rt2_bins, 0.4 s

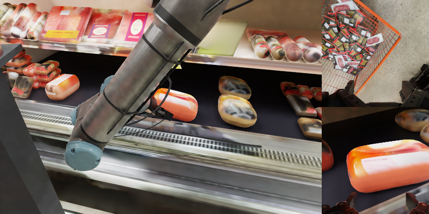R -383 -535 43, -44 -59 -68, -74 66 -10, 88. L 379 312 796, 47 1 -88, 0 100 2, 87. Camera -295 124 508, -12 -82 -55, -99 14 0

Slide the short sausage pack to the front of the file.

0 122 134 127 119 140 147 0 128 128 128 128 128 128 1
